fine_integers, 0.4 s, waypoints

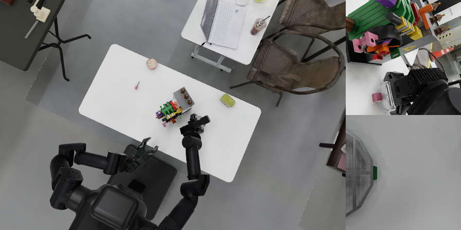R 578 -205 9, 40 -30 -87, -60 -80 0, 100. L 321 11 162, 91 -31 -29, -40 -84 -36, 68. Camera 423 -72 1383, 9 4 -100, 45 -89 0
57781,-20525,891,27379,-9126,7360,10034,32082,1079,16155,-23433,8711,-18451,6837

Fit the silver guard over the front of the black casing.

57765,-20490,1656,27383,-9086,7357,8088,32082,1079,16155,-23424,8712,-18461,6908
